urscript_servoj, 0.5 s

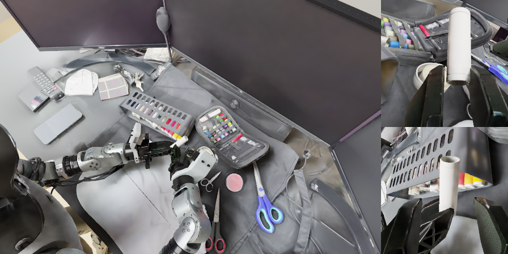R joints -39 -34 -10 -2 97 68 -14, 339 -86 154, 60 69 -42, 25 -65 -72, 36. L joints -26 12 -27 -1 -38 7 -5, 339 -46 121, 76 -65 1, -60 -69 41, 16. Camera 177 -276 781, 33 31 -89, 67 -74 -1
servoj([-0.6844, -0.5914, -0.1735, -0.0399, 1.6927, 1.1783, -0.2478]) # right
rq_move(142) # right
servoj([-0.4526, 0.2157, -0.4735, -0.0222, -0.6691, 0.1294, -0.0864]) # left
rq_move(205) # left

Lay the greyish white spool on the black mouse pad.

servoj([-0.7492, -0.4931, -0.1564, 0.0206, 1.5445, 1.1738, -0.2168]) # right
rq_move(143) # right
servoj([-0.4520, 0.2156, -0.4735, -0.0234, -0.6691, 0.1294, -0.0864]) # left
rq_move(225) # left
